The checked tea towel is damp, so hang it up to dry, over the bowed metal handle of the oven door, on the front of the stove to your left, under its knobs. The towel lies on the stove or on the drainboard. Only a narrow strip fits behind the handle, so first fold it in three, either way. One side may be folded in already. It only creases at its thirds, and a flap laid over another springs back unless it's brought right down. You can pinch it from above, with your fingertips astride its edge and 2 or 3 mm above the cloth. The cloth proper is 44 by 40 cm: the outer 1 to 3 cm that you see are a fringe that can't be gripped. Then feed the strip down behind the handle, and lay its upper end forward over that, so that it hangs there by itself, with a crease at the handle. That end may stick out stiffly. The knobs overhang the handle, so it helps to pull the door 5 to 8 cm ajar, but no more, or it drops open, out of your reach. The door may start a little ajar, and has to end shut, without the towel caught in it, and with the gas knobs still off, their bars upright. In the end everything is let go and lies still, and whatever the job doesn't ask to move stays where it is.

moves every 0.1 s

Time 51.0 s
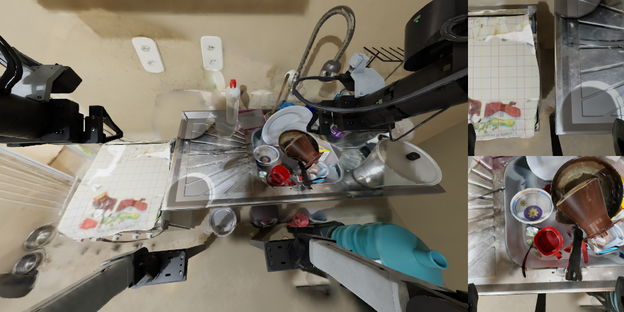C558 R563562308495589546600501508098 L427560297495588547600502508098

L493506500499500500460
L485512500499500500460
L470526500498500501460
L458534501498501501475
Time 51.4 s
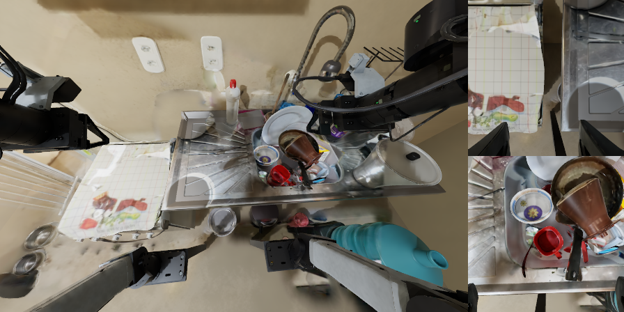C558 R563562308495589546600501508098 L420566295493590542599502512044

L452538504499503501484
L450537507501506502500
L450539510501507502500
L449540510502508503500
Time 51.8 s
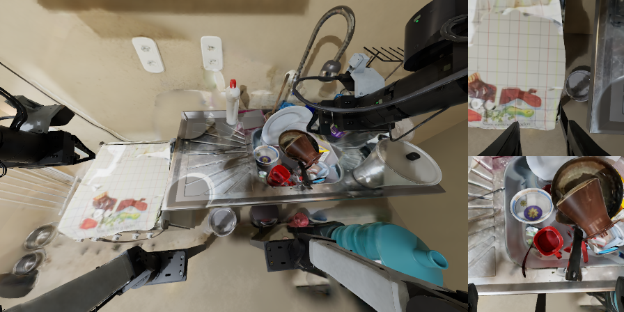C558 R563562308495589546600501508098 L404580293493593537599502515034

L449539511502508503500
L448539510502507503500
L447540510501507503500
L447541508501506503500
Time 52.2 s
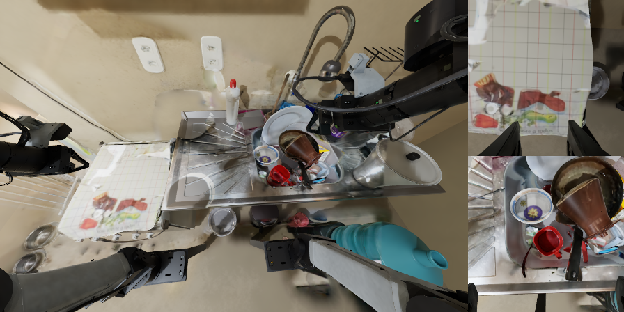C558 R563562308495589546600501508098 L387594294492594534599503513034

L446542507501506503500
L447542506501505503500
L446542506500505502500
L445541507500505503500
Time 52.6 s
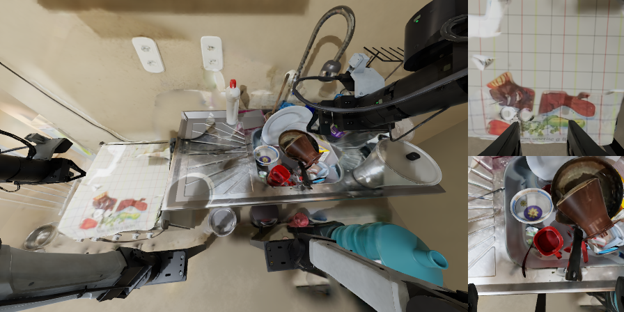C558 R563562308495589546600501508098 L371610293493595530599503512034

L442537508501505504500
L440534508501504505500
L439534507501504505500
L440536505500503505500
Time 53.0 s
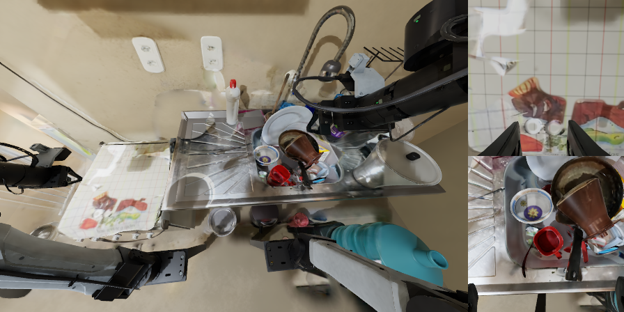C558 R563562308495589546600501508098 L354624294492596528599505511034

L441539503499503504500
L441540501498503504500
L441541500497503503500
L443543498496502503500
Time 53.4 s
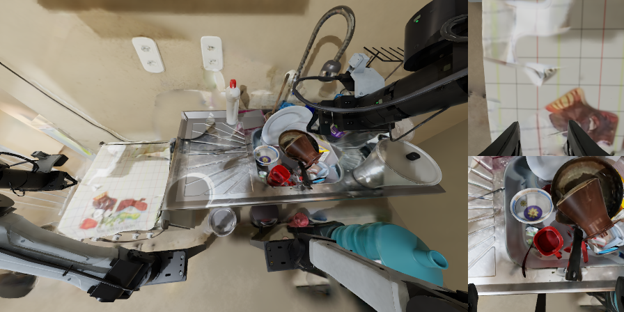C558 R563562308495589546600501508098 L335637296489596527599509511034

L449546496496502502500
L457550494496502500500
L469549493496502498500
L479546493497502497500
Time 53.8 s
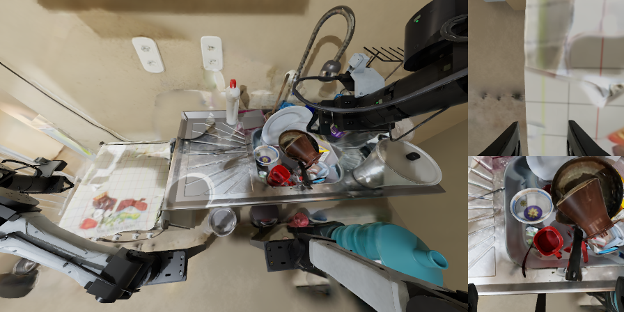C558 R563562308495589546600501508098 L319650297484595526598514511034

L492536492497502495500
L498526493497502495500
L502516493497502495500
L505510492498501496500
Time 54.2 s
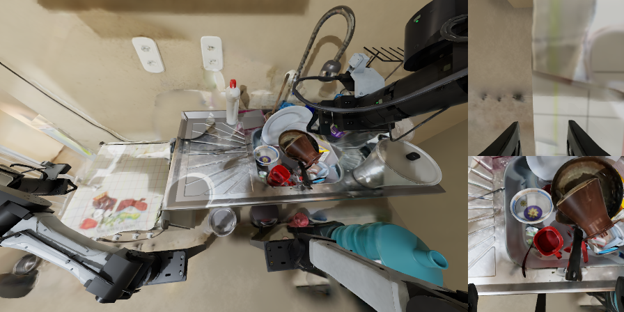C558 R563562308495589546600501508098 L315658297484595526599514510034

L507509491498501495500
L508509491498501495500
L508509491498501495500
L508509491498501495500
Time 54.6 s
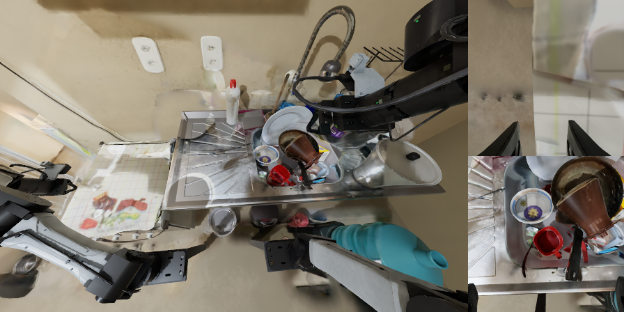C558 R563562308495589546600501508098 L315658296484595525599514509034

L508509492498501496500
L507508495498501496500
L506507498499501497500
L505506499
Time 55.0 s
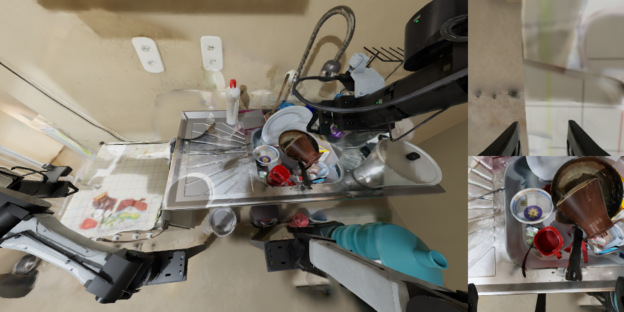C558 R563562308495589546600501508098 L317660294488596524599510508034

L502502501
L499497503
L498496503
L498496503
L498496503
L498496502
L498496502
L498497502
L498497502
L498497502
L498497502
L498497502
L498497502
L498497502
L498497502
L499498501
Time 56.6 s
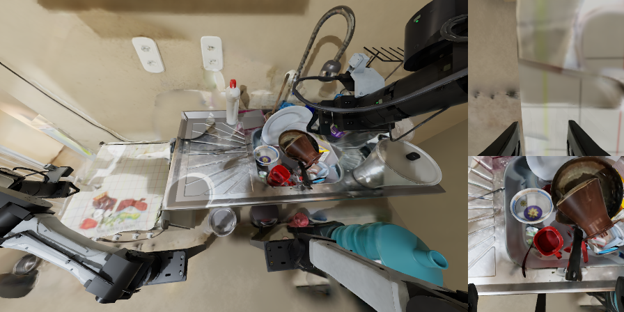C558 R563562308495589546600501508098 L317660294488596524599510508034

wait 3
L501505500
L501508500
L502510500
L502512500
L502515500
L503518500
L503520499
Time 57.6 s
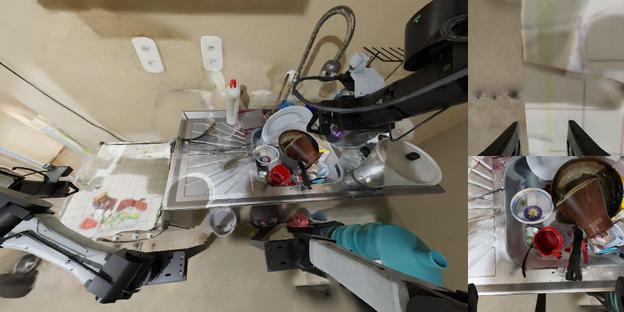C558 R563562308495589546600501508098 L316660295487596524599511508034

L505522498
L505523498
L506523498
L506522497499499497500
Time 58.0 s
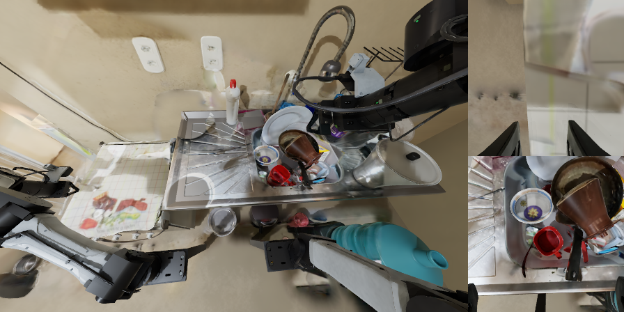C558 R563562308495589546600501508098 L316661295486596525599512508034

L506522497498499497500
L506521497498499497500
L506521497498499497500
L505518497
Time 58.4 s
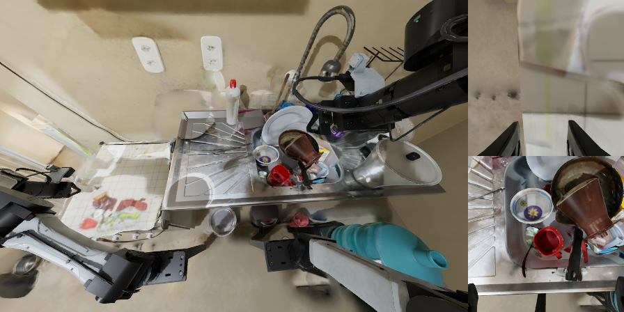C558 R563562308495589546600501508098 L316663294488596524599510508034

L504515498
L502509499
L500504499
hold
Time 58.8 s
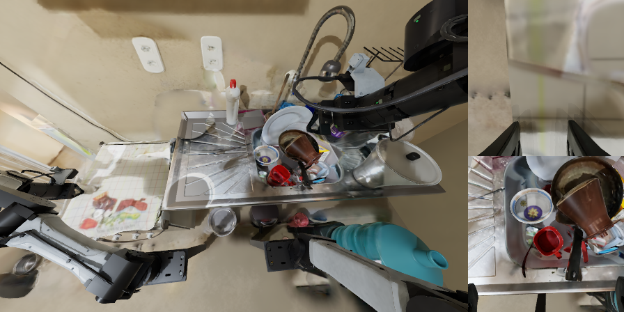C558 R563562308495589546600501508098 L317666294489597524599509508034

L500501499500499500465
L501501499500500500465
L501501499500500500486
L501500499499500500492
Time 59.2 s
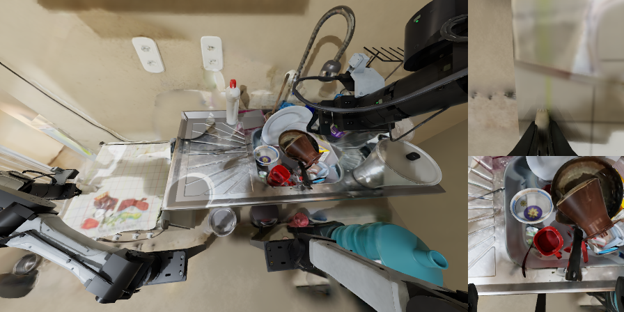C558 R563562308495589546600501508098 L317667294489596524599510509009

L500498499500500500492
L500497499500500500492
L500497499
L500498499
L501498499
L501498499
L501498500
L501498500
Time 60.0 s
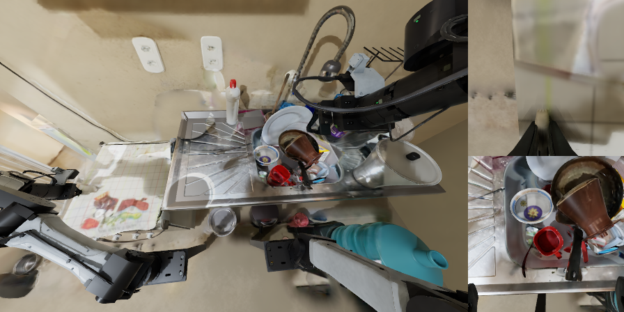C558 R563562308495589546600501508098 L317667294488596524599510509009

L501497500
L501497499
L500497500
L500497500
L499497500
L499497500
L499497500
L499497501
L499497501
L499497500
L499497500
L499497500
L499497501
L499497501
L499497501
L499497500
L499498500
L499498500
L499498501
L500490501
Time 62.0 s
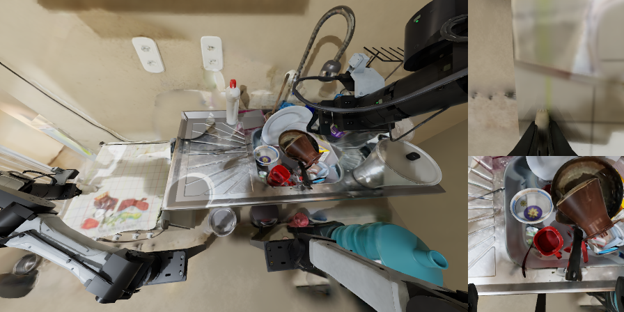C558 R563562308495589546600501508098 L317667294488596524599510509009

L501483501
L504466501
L507450501500500500492
L515440502
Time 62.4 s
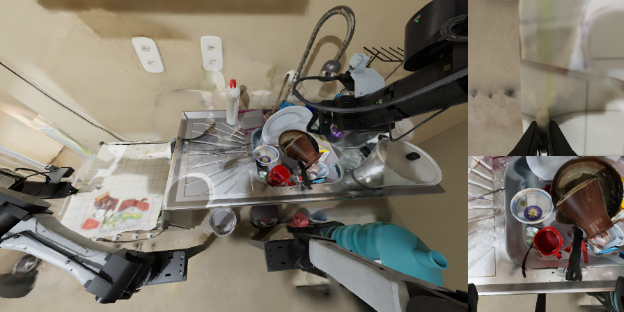C558 R563562308495589546600501508098 L318658294489597524599509509009

L523440503500500498492
L533449505
L538457506
L546466506500499497492
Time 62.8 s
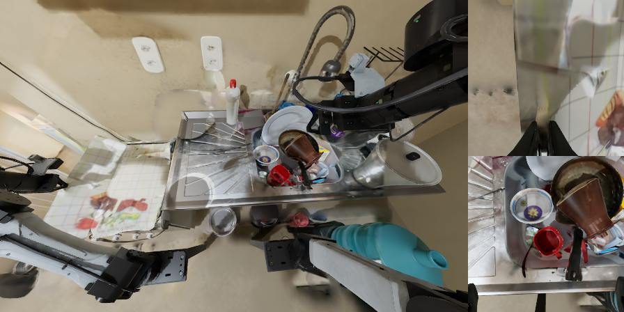C558 R563562308495589546600501508098 L327641295490597524599508508009

L548470507
L547478507501499498492
L543485508
L531492507
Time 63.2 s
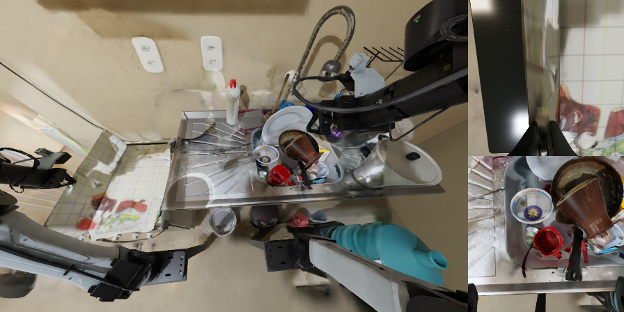C558 R563562308495589546600501508098 L344632296495597522600503508009

L530499507
L531503508502499502492
L528504508502499502492
L528507510502499503492
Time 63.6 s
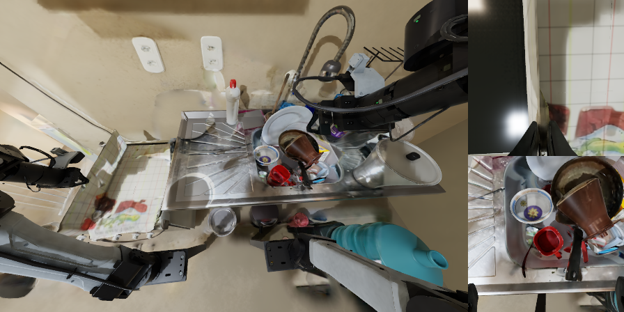C558 R563562308495589546600501508098 L356633296498598522600501507009

L529511509503498503492
L524512508503497503492
L523516509503497504492
L522521510503497504492
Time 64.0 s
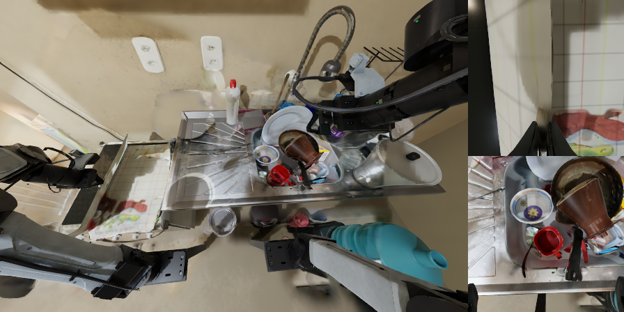C558 R563562308495589546600501508098 L368638297500598521600499507008

L518520509503498504492
L516524510504498504492
L513527511504498505492
L511525510504498505492
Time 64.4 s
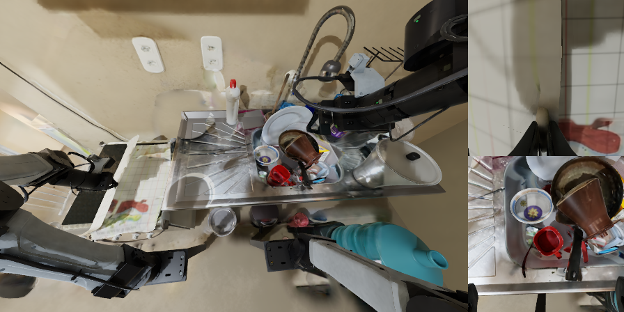C558 R563562308495589546600501508098 L376646297501598520600498507008

L509529511504498505492
L506532510504498504492
L505535508504498503492
L503532507503498502492
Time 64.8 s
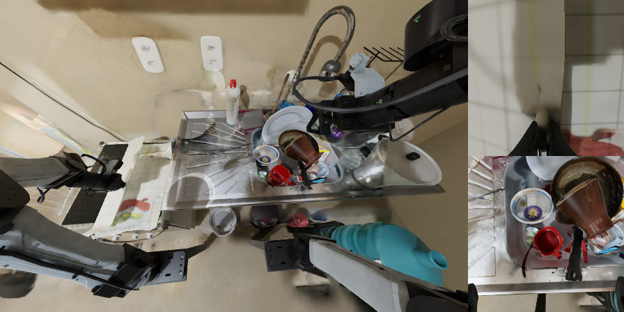C558 R563562308495589546600501508098 L379651299499597522600500508008

L503532505
L502530505
L501530504
L502529503
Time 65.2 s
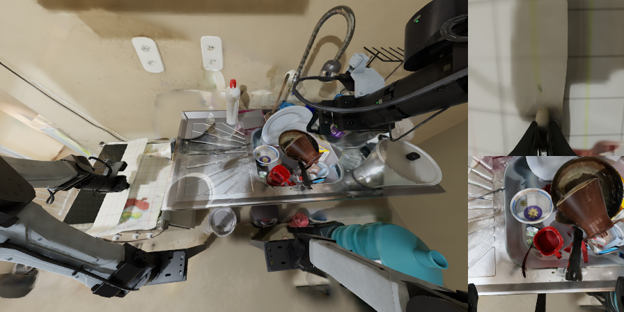C558 R563562308495589546600501508098 L380656299498597523600500508008

L502526502
L502522502
L502522502
L503523502
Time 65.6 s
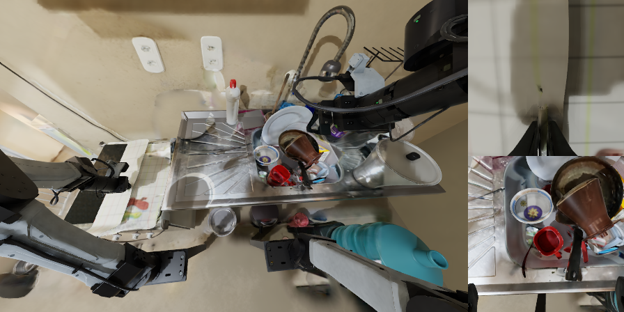C558 R563562308495589546600501508098 L380659300498597524600500509008

L504524501
L504523501
L504520500
L504518500
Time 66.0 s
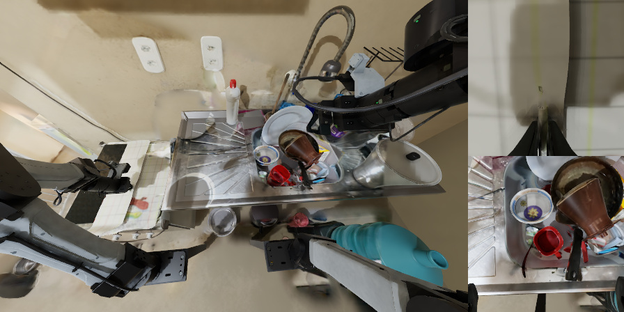C558 R563562308495589546600501508098 L380661300498597524600500509008

L503517500
L503516500
L503516500
L504516500
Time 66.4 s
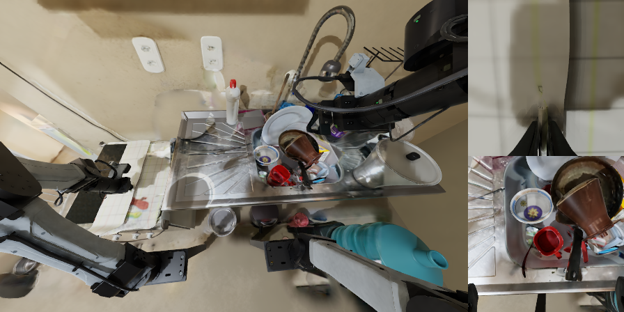C558 R563562308495589546600501508098 L380663300497597524600500509008

L503513500
L502508500
L500502501
hold
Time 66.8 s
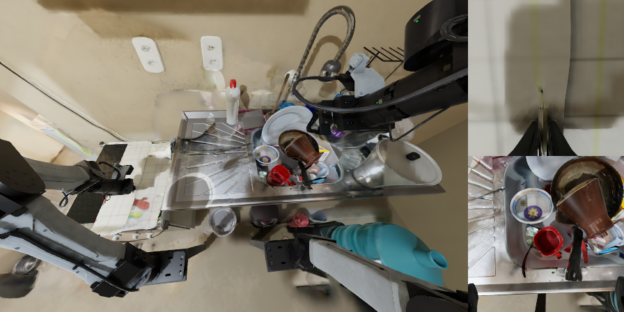C558 R563562308495589546600501508098 L381665300497597524600500509008

hold
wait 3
L499502500
L499503500
L499503500500500499520
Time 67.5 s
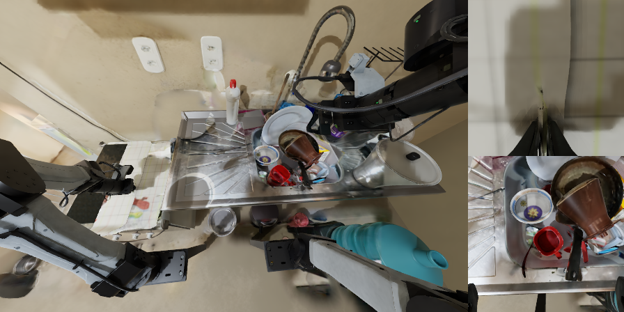C558 R563562308495589546600501508098 L381666300497597524600501509008

L500503500500500499520
L499501500500500499516
hold
hold
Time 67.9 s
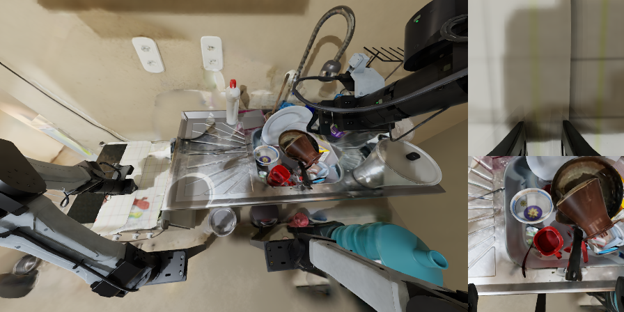C558 R563562308495589546600501508098 L381666300497597524600500509027

hold
L499494500
L499488501
L501479501
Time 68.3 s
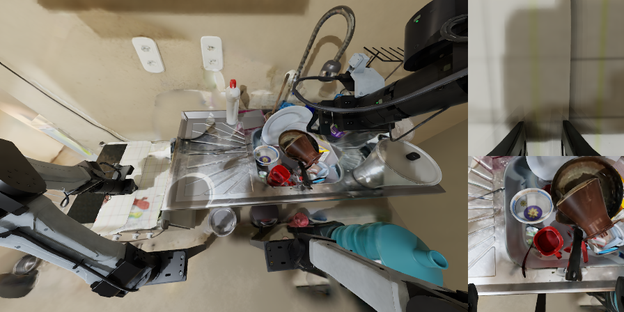C558 R563562308495589546600501508098 L381666300497597524600500509027

L500469503
L508460504500500500507
L515453508500500501507
L533459512494501499500
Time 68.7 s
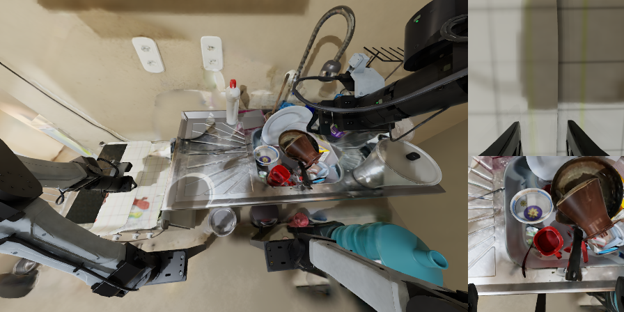C558 R563562308495589546600501508098 L382660301497597524600500509033

L549470511486500496500
L562486507479499493500
L564493504476497493500
L555501499480495495500
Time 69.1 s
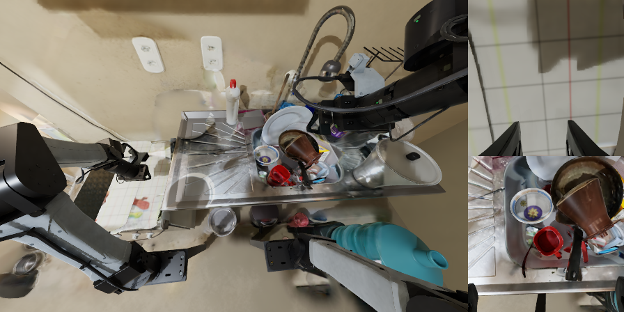C558 R563562308495589546600501508098 L402654311502599512600497504034

L548510492483494496500
L533513485487494498500
L521510487491495499500
L509505487493496500500
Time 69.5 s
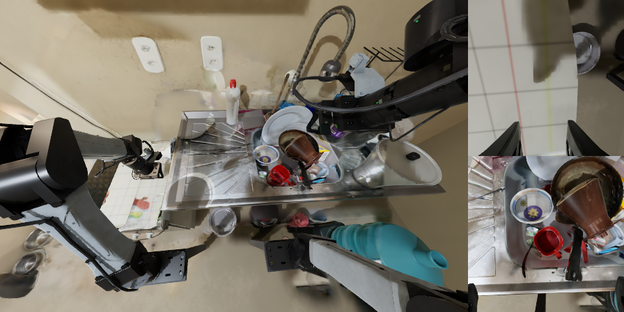C558 R563562308495589546600501508098 L412658312505600505600495507034

L504504486494497500500
L503503486494498500500
L503502486494499500500
L503502486494499500500
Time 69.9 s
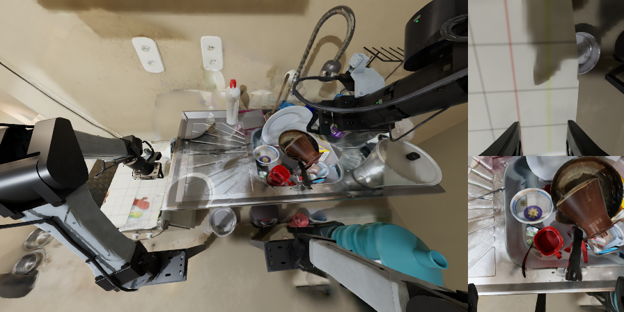C558 R563562308495589546600501508098 L412658312505600504599495509034

L504502486495500500500
L504502487495500500500
L504501489496500499500
L502499495
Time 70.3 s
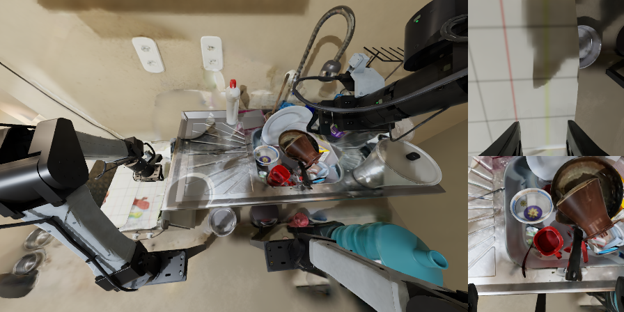C558 R563562308495589546600501508098 L413659309505600500599495509034

L501499498
hold
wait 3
L499505500
L500510500
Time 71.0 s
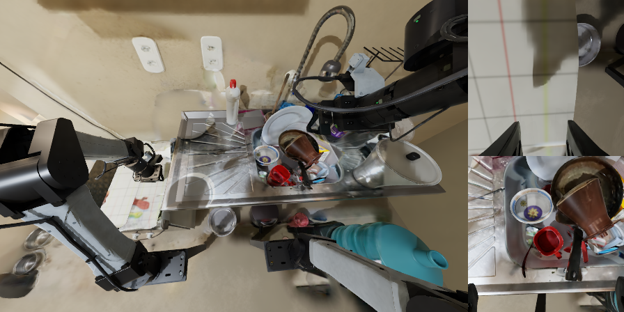C558 R563562308495589546600501508098 L414659308505600499599495509034

L500511500
L499514502
L498513505
L497513508503500501500
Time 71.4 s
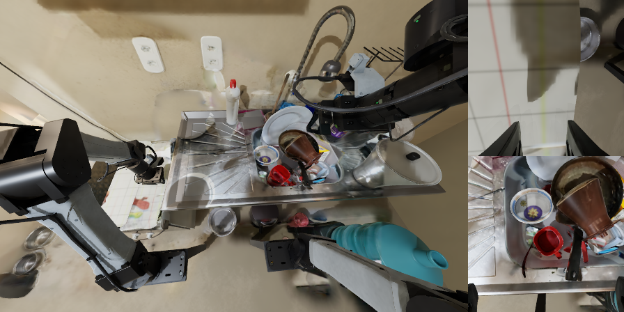C558 R563562308495589546600501508098 L414662306506600496599494510034

L496513508504500502500
L496511509504500502500
L496510509504500502500
L496510510504500502500
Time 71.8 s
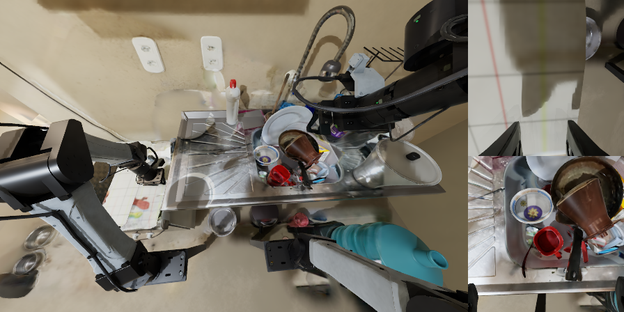C558 R563562308495589546600501508098 L414664306506600496599494510034

L496508509504500501500
L496506509504500501500
L496504510504500502500
L496504510504500502500
